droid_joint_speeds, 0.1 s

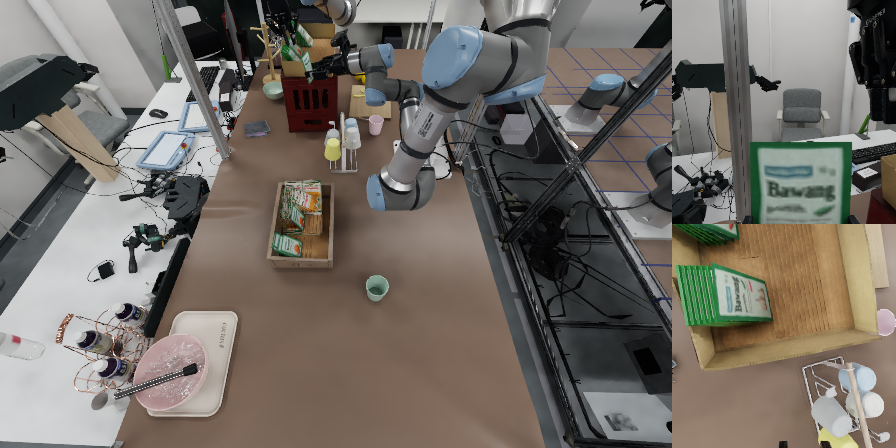R joints 66 -14 80 -150 136 121, 605 -147 486, -23 -1 -97, -96 18 22, 24. L joints -21 -136 -112 -110 -43 -44, 521 -15 440, 92 -26 -30, -28 -96 0, 65. Camera 382 1113 1013, 2 -57 -82, -100 -3 -1

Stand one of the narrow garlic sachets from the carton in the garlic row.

[-0.22, 0.25, 0.02, 0.09, -0.02, 0.58, 0.72, 0.00, 0.00, 0.00, 0.00, 0.00, 0.00, 0.45]
